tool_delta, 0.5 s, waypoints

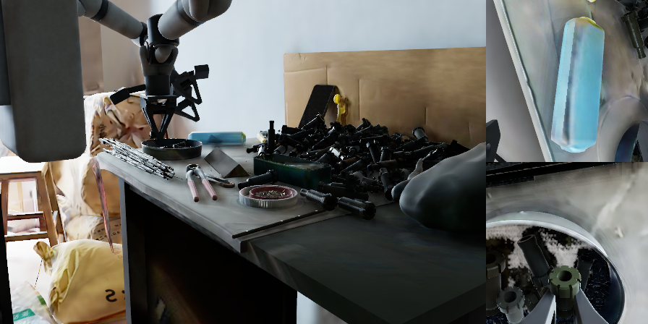R -196 160 1097, 0 100 -1, -38 1 92, 11. L -127 122 1300, 64 67 -38, 15 -59 -79, 89. Camera 210, 0 20 98, 100 0 0

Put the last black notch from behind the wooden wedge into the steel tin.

R501503514499500499489 L500500500
